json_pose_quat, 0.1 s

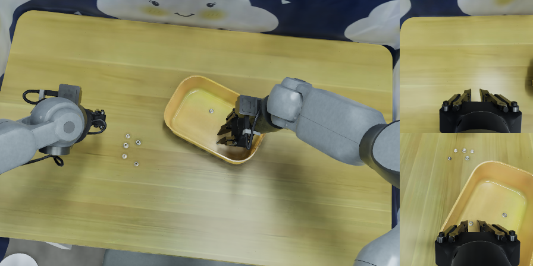R 502 -47 40, -3 43 -90, 100 8 1, 21. L 514 251 92, 42 -1 -91, 0 -100 0, 20. Camera 114 -41 1333, 29 3 -96, 11 -99 0
{"right": {"position": [0.502, -0.047, 0.040], "rotation": [0.161, -0.660, -0.718, -0.154], "gripper": 0.021}, "left": {"position": [0.514, 0.251, 0.092], "rotation": [0.003, 0.976, -0.002, 0.216], "gripper": 0.020}}

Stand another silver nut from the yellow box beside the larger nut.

{"right": {"position": [0.500, -0.048, 0.038], "rotation": [0.162, -0.659, -0.718, -0.153]}, "left": {"gripper": 0.021}}
